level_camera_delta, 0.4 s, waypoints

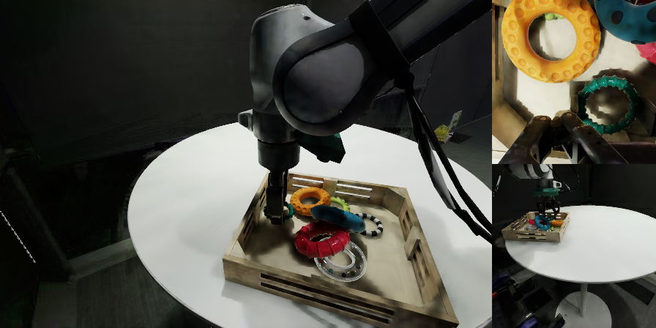R 55 326 379, 3 100 0, -23 1 -97, 62. Camera 357, -2 49 87, 100 4 0

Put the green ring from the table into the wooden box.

R499516498500500504460
